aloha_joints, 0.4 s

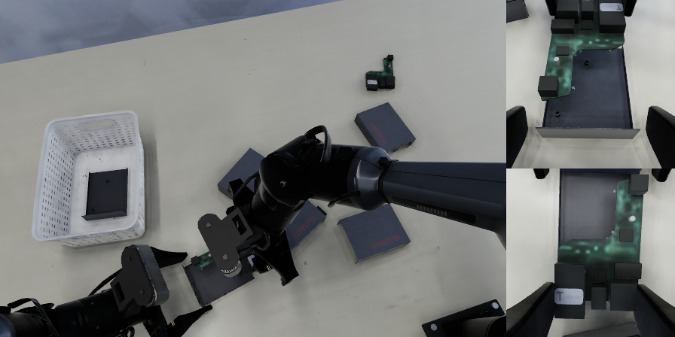R joints 45 106 -62 24 46 -77, 220 -13 53, -8 25 -96, 97 25 -2, 56. L joints -16 105 -16 65 -52 -9, 196 88 27, 19 -79 -59, -97 -24 2, 85. Camera 66 21 620, 45 -12 -88, -25 -97 0
[-0.281, 1.827, -0.272, 1.140, -0.911, -0.149, 0.85, 0.781, 1.854, -1.079, 0.423, 0.799, -1.343, 0.56]

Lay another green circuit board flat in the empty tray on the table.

[-0.278, 1.822, -0.278, 1.159, -0.907, -0.162, 0.59, 0.786, 1.867, -1.064, 0.431, 0.769, -1.372, 0.45]
